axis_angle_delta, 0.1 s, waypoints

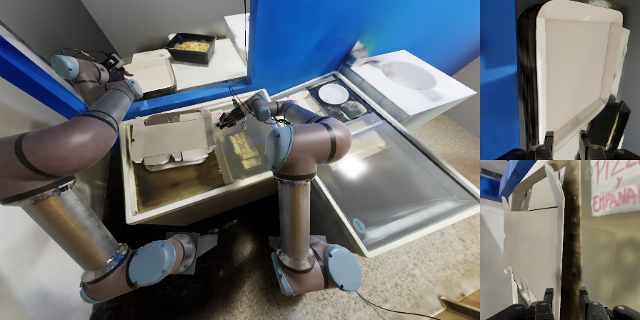R 674 159 96, -25 83 -50, 26 -44 -86, 30. L 857 654 286, 79 -6 -61, 61 27 75, 30. Camera 99 15 749, 46 2 -89, 2 -100 -1

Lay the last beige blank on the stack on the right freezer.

right position: -0.2 1.5 -0.6; rotation: 0.98 0.03 -0.19 2.7; gripper: 3.0
left position: 0.0 0.0 0.0; rotation: 0.33 -0.15 -0.93 0.5; gripper: 3.0
